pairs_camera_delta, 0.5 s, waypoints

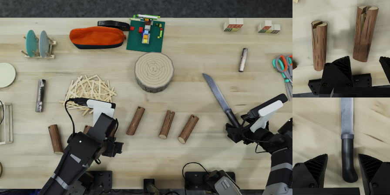R 360 91 812, -28 -33 90, 89 -45 11, 62. L -158 181 789, 0 19 98, 98 19 -4, 63. Camera 870, 0 -19 -98

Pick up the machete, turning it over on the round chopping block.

R: position x=+6 y=-12 z=+9 rotation rx=+0.3 ry=+0.6 rz=-0.5 grip=-1 | L: position x=-2 y=+7 z=+16 rotation rx=-0.5 ry=-0.2 rz=+0.6 grip=-5
